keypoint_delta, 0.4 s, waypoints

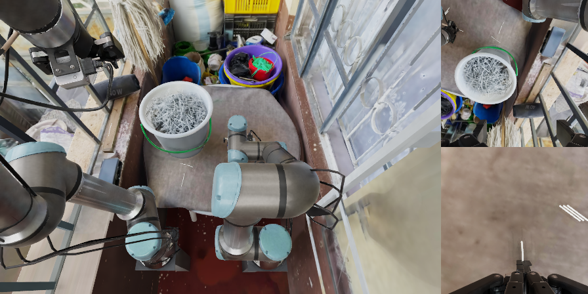R 61 1031 546, 0 100 0, 6 0 -100, 3. L -281 346 412, -16 87 47, -94 0 -33, 87. Camera 1064, -1 86 52, 100 1 0

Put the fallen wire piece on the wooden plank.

R500491500501500497500500506 L499500500500500501501500499
